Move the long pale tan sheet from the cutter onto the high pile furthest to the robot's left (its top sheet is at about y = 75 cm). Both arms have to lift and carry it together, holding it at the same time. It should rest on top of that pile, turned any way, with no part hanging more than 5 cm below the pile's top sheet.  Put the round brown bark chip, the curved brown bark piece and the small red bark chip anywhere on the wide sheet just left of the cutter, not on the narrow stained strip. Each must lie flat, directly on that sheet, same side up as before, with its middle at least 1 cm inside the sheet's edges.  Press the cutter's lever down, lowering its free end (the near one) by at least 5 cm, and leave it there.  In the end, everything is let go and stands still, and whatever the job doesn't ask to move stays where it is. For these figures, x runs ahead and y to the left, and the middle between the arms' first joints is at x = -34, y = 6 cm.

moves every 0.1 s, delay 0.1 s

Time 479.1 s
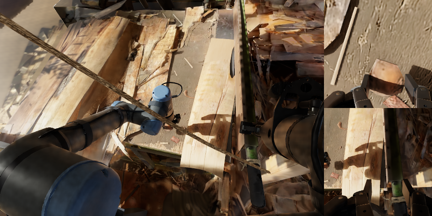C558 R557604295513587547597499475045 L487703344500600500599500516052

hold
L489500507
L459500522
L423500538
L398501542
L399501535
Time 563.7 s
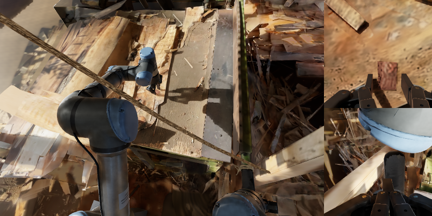C558 R559652255544589511411541520000 L468707411500600499557501582042

L500486502
L500486501
L500484501
L500479501
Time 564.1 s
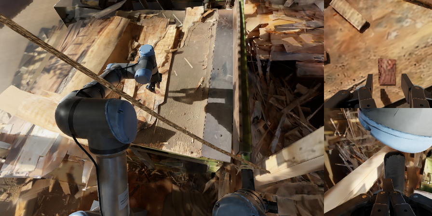C558 R559652255544589511411541520000 L468704411500600499557501582042

L500481501
L500488501
L500494501
L500497501
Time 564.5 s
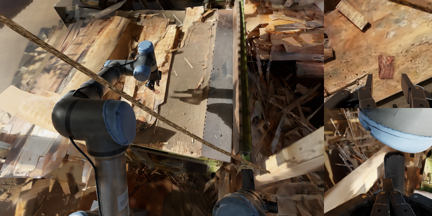C558 R559652255544589511411541520000 L468699411500600499557501582042

L500497501
L500497501
L500497501
L500498500
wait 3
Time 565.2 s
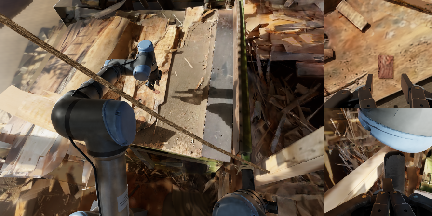C558 R559652255544589511411541520000 L468698411500600499557501582042

hold
hold
hold
hold
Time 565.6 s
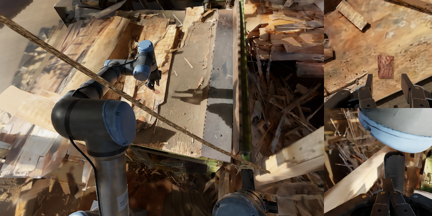C558 R559652255544589511411541520000 L468698411500600499557501582042

hold
hold
hold
hold
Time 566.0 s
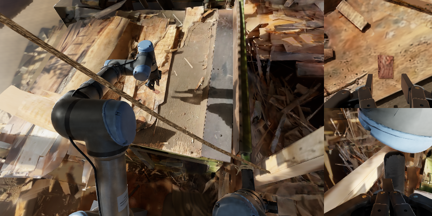C558 R559652255544589511411541520000 L468698411500600499557501582042

hold
hold
hold
hold
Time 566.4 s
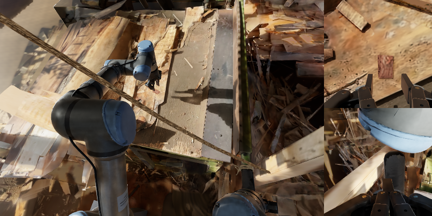C558 R559652255544589511411541520000 L468698411500600499557501582042

done
